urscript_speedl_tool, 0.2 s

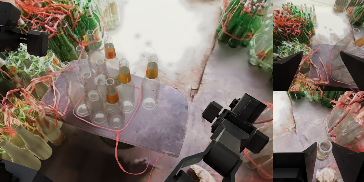R 325 631 314, 47 73 50, 73 0 -68, 26. L -305 414 477, 21 65 73, 96 -1 -27, 86. Camera 696, 0 82 58, 100 0 0

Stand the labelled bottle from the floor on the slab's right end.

speedl(in_tool([0.097, -0.048, -0.066, 0.07, -0.03, -0.10]), a=5) # right
rq_move(255) # right
speedl(in_tool([0.000, 0.000, 0.000, 0.00, 0.00, 0.00]), a=5) # left
rq_move(0) # left
